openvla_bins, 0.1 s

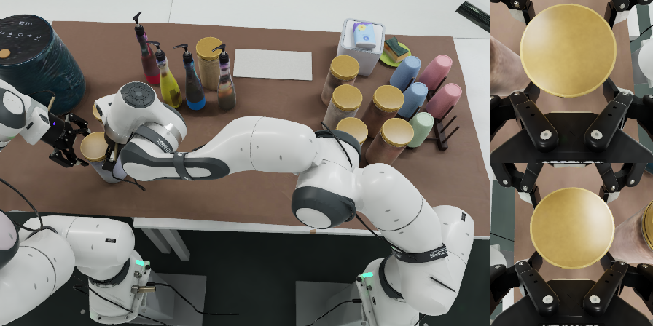R -388 -29 1068, -47 35 81, 11 -89 44, 82. L -448 -32 1072, 50 44 74, -10 89 -45, 82. Camera 1077, 0 -44 -90

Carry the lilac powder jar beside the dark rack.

128 128 128 128 128 128 239 128 128 128 128 128 128 239
